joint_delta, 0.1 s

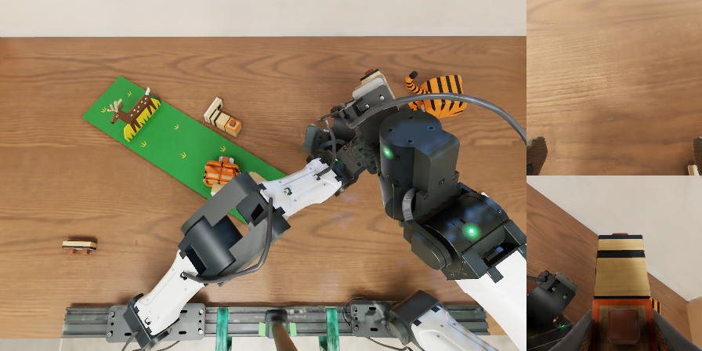R joints 33 63 62 -30 34 -24, 325 -160 338, 90 -11 -41, 19 -76 62, 31. L joints -54 133 93 -8 -37 -29, 422 -138 72, 80 -5 -60, -12 -99 -7, 91. Camera 65 33 784, 33 -1 -95, -1 -100 0

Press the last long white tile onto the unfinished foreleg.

R494499515503511499469 L436563533538446450501
